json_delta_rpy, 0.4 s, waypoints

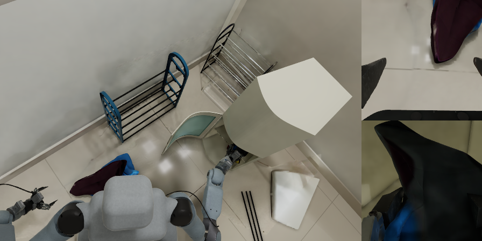R 365 -712 382, 67 -73 -13, -74 -67 0, 64. L 147 452 173, 46 -59 -67, -79 -62 0, 100. Camera -11 -6 1804, 35 -20 -91, -7 -98 19

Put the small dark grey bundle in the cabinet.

{"right": {"position": {"x": 66.1, "y": -86.4, "z": -22.1}, "rotation": {"roll": 1.3, "pitch": 1.3, "yaw": -5.6}, "grip": 0.23}, "left": {"position": {"x": 0.2, "y": 0.0, "z": 0.0}, "rotation": {"roll": 0.0, "pitch": 0.0, "yaw": 0.1}, "grip": 1.00}}
